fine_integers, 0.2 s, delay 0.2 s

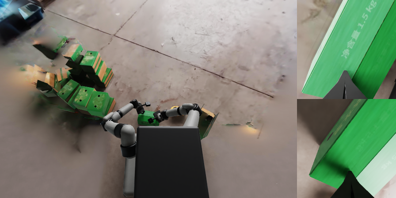R 348 -29 137, 13 17 -98, 86 48 20, 0. L 401 109 137, -16 -33 -93, -91 -32 27, 0. Camera -157 31 1484, 47 2 -88, 2 -100 -1
34772,-2939,13689,15564,26753,3333,0,40070,10870,13748,22906,-15606,737,0

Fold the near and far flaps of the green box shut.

36682,-3850,14741,16072,27409,3753,4213,37303,12380,14823,23964,-14784,1834,4201
